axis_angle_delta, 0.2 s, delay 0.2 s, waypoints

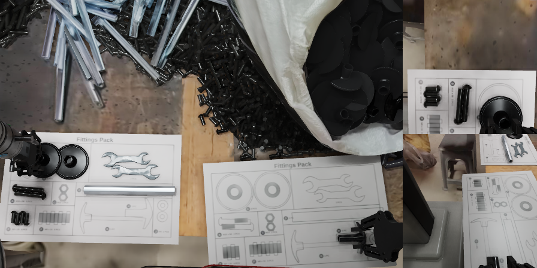R 170 -252 81, -4 57 -82, 100 6 0, 24. L 317 379 42, 0 -6 -100, 100 1 0, 31. Camera 134 45 1034, 24 0 -97, 2 -100 0

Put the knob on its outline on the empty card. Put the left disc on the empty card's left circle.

right position: 0.0 0.0 0.0; rotation: -0.70 -0.34 0.63 0.1; gripper: 2.4
left position: 0.1 0.0 -1.2; rotation: -0.07 -0.21 -0.97 0.3; gripper: 3.2
